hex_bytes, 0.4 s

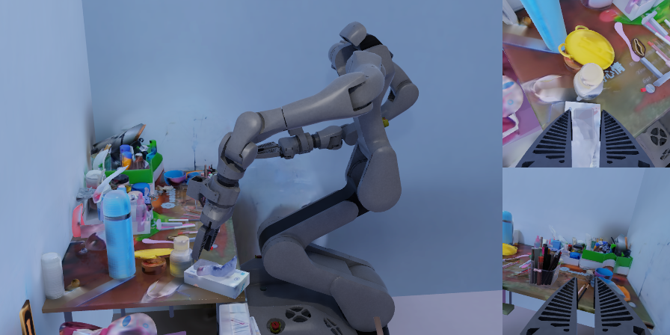R 8 695 2063, -97 13 -22, -24 -17 95, 29. L -138 750 1378, -30 94 16, 46 0 89, 51. Camera 838, 0 34 94, 100 0 0

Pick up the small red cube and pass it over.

800800800800800800C0385383B739800800800904
